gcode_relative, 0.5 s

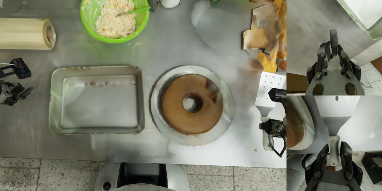R 281 -417 103, 9 -1 -100, -10 -100 0, 36. L 361 466 96, 3 -11 -99, -75 -66 5, 18. Camera 244 14 822, 18 1 -98, 4 -100 0

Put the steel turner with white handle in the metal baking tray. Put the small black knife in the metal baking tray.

T1 G91 G1 X0.0 Y0.0 Z0.0 A0.0 B0.1 C-0.1 S0.0
T2 G91 G1 X15.7 Y-77.5 Z11.0 A-0.1 B0.0 C-9.0 S0.0
